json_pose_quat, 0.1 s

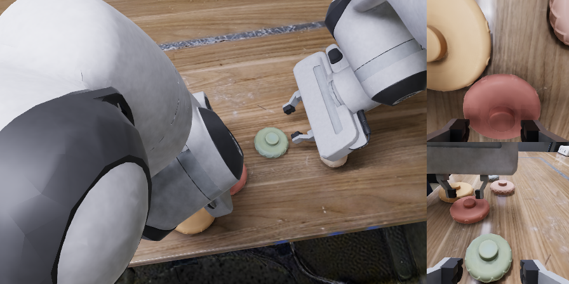R 493 -189 62, 0 74 -67, 100 0 0, 50. L 429 -41 43, 0 -35 -94, 100 0 0, 45. Camera 83 34 797, 47 -8 -88, -17 -99 0
{"right": {"position": [0.493, -0.189, 0.062], "rotation": [0.287, -0.645, -0.647, -0.289], "gripper": 0.050}, "left": {"position": [0.429, -0.041, 0.043], "rotation": [0.126, 0.697, 0.694, -0.128], "gripper": 0.045}}

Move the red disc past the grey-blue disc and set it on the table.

{"right": {"position": [0.492, -0.189, 0.062], "rotation": [0.287, -0.646, -0.646, -0.287], "gripper": 0.049}, "left": {"position": [0.435, -0.048, 0.033], "rotation": [0.133, 0.695, 0.694, -0.133], "gripper": 0.046}}
